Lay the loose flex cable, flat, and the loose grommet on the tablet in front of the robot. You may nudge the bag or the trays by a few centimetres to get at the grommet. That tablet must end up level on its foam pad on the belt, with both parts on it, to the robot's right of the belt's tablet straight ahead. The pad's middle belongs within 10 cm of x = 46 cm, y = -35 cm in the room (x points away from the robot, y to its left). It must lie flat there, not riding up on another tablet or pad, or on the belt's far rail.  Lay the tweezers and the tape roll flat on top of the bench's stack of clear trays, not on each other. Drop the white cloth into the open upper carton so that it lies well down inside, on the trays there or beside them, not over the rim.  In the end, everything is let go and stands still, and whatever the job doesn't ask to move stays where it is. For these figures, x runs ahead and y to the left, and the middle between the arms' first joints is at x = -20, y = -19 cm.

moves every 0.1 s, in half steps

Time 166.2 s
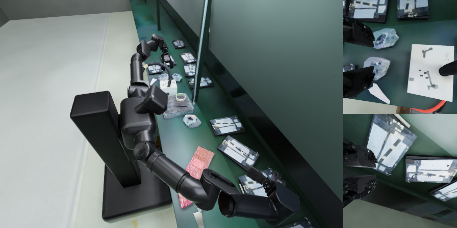C548 R636720327544575550549433556019e532653291 L487718593511598514403513480051e442642516

L382546531511524510500
L379552520512530511500
L384556507512536511500
L387558492509540514500
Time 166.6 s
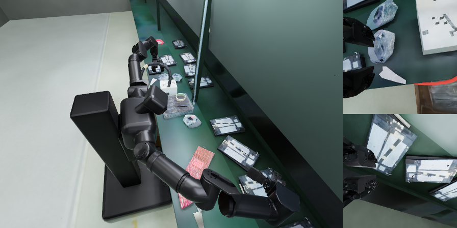C548 R636720327544575550549433556019e532653291 L464729597508597522400507506051e435643516

L400562484507542513500
L409566479509542509500
L440558482506530505500
L463550485502516505500
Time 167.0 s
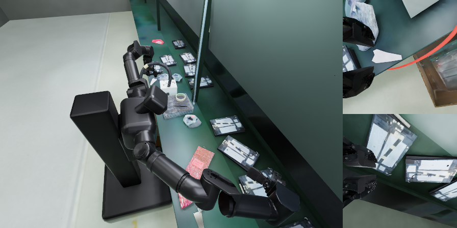C548 R636720327544575550549433556019e532653291 L448741595508596525405500530051e427639513

L488528493499508502500
L497510494
hold
hold
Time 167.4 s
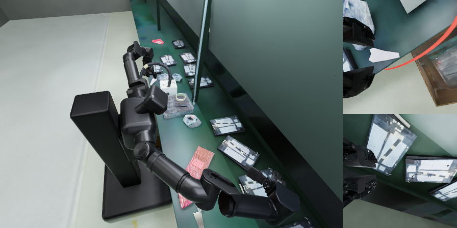C548 R636720327544575550549433556019e532653291 L447743594508597525405499533051e427640513

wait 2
L502524496
L505546494
L504558493
L501552498
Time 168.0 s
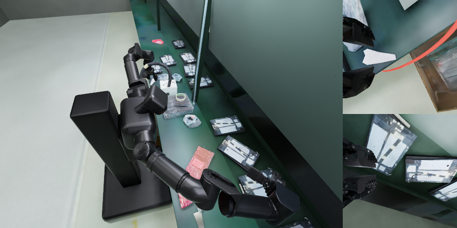C548 R636720327544575550549433556019e532653291 L449751594509597525406500533051e427643515

L500536504
L499526506
L500514504
L499506502
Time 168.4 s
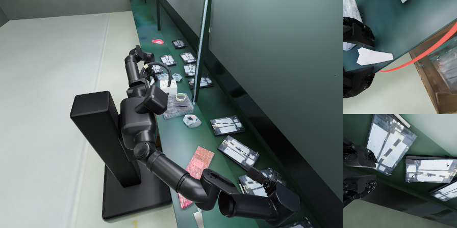C548 R636720327544575550549433556019e532653291 L449755594508597525406500533051e428646516

L499502502500500500460
L500502500499500502460
L500504500497502501460
L499506497498502499464
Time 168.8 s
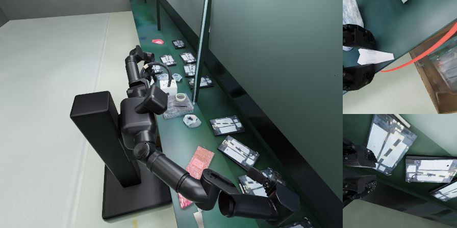C548 R636720327544575550549433556019e532653291 L449755595508597524406500533037e428647516

L498504499500500500464
L499504497500500500464
L500504496
L500504496
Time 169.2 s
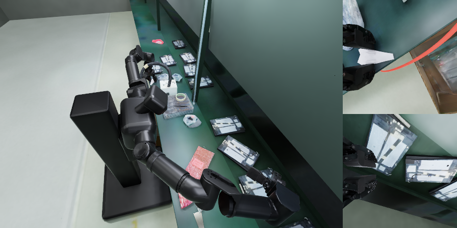C548 R636720327544575550549433556019e532653291 L449755595508597525406500533037e428646516

L500504496
L499504497
L499504497
L499504497
L500504496
L500504496
L499504497
L497482492
L496460486
L493438487
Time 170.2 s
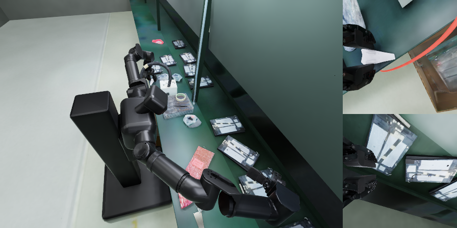C548 R636720327544575550549433556019e532653291 L448750593508597524406500534037e427642514

L494432486
L481440458493502501490
L469448434484504501490
L448468409477504501490
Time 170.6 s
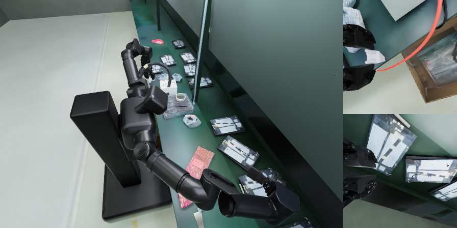C548 R636720327544575550549433556019e532653291 L444739582509598516407503535037e425631509

L435484396475504500490
L422526400478500500490
L419558414483496498490
L425586424487494495490
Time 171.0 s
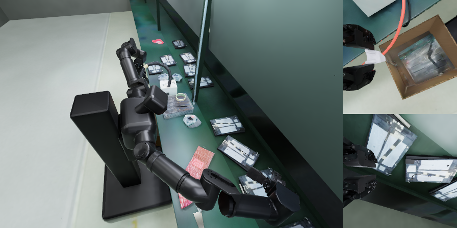C548 R636720327544575550549433556019e532653291 L429746563511599501407510534037e420628505

L432596437490494493490
L441608440492494494490
L448614439492494494490
L458614433493494492490
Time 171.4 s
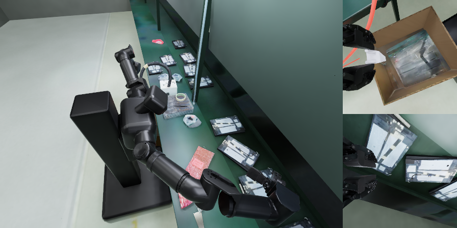C548 R636720327544575550549433556019e532653291 L418768551517599497406517530037e415636508

L462616430495494493490
L472616429494494495490
L478616430494496495490
L485614438494498495490
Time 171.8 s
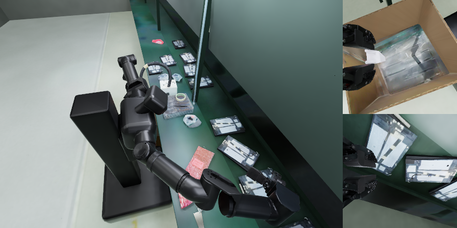C548 R636720327544575550549433556019e532653291 L414792538522597495406523526036e416650513

L487614448496498495490
L491588475
L490562485
L490528502501500503524
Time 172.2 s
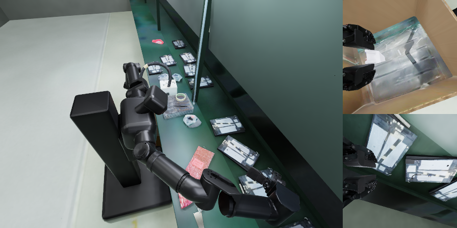C548 R636720327544575550549433556019e532653291 L413808532524597493407525525037e420665516

L493506501499500502524
L495498506502500501521
L495498504502500501511
L496498503
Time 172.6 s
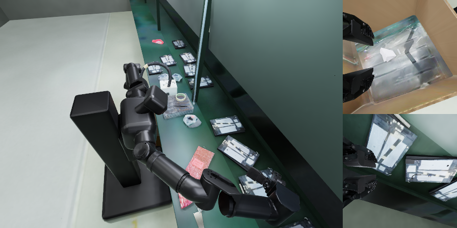C548 R636720327544575550549433556019e532653291 L413808532524597493406525525059e420666516

L496498503
hold
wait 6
L496480503
L494460503
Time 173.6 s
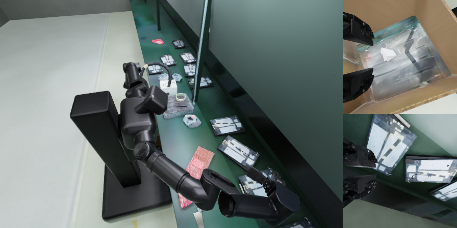C548 R636720327544575550549433556019e532653291 L412805533523597493406524525060e419663516

L488434505
L489418503
L487412507
L488414505
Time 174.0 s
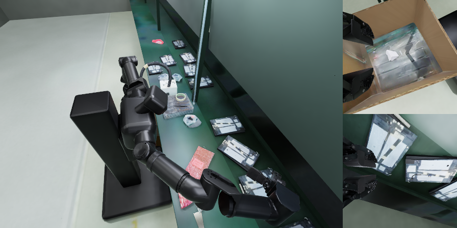C548 R636720327544575550549433556019e532653291 L409789534523597494406524525060e416649513

L493434501
L495452502
L501476498
L501492498
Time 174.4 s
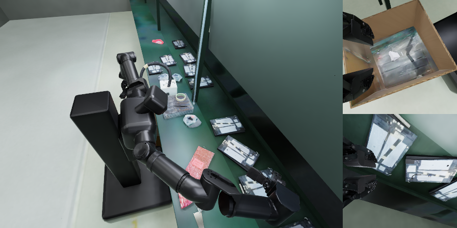C548 R636720327544575550549433556019e532653291 L408780535523597494406524525060e415641510

L503502495
L502502496
hold
hold
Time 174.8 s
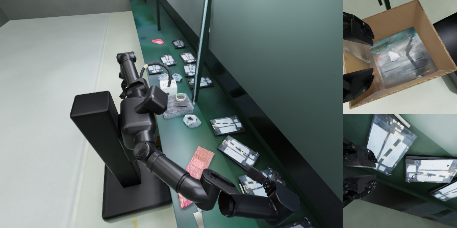C548 R636720327544575550549433556019e532653291 L408780534523597494406524525060e415641510

hold
hold
hold
hold
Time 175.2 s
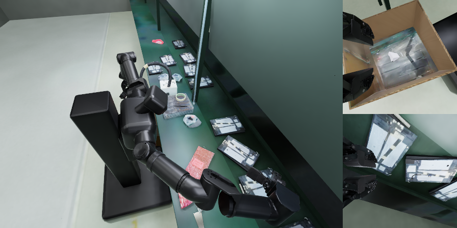C548 R636720327544575550549433556019e532653291 L408781534523597494406524525060e416641510

hold
hold
hold
hold
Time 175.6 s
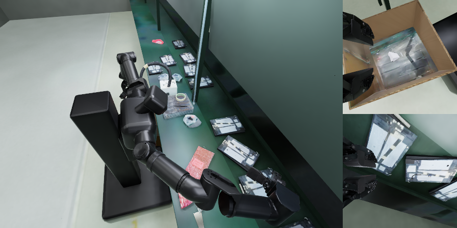C548 R636720327544575550549433556019e532653291 L408781534523597494406524525060e416641510

done
